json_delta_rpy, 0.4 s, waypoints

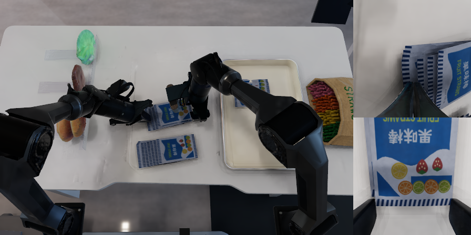R 336 -35 22, -4 11 -99, 98 22 -1, 72. L 301 107 19, 12 -56 -82, 18 -80 57, 0. Camera -25 -1 857, 36 2 -93, 1 -100 -1

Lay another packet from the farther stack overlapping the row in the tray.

{"right": {"position": {"x": -0.9, "y": -15.8, "z": 23.2}, "rotation": {"roll": -0.5, "pitch": 0.2, "yaw": -0.5}, "grip": 0.66}, "left": {"position": {"x": -1.9, "y": 0.6, "z": -2.1}, "rotation": {"roll": 1.1, "pitch": 0.6, "yaw": -0.6}}}
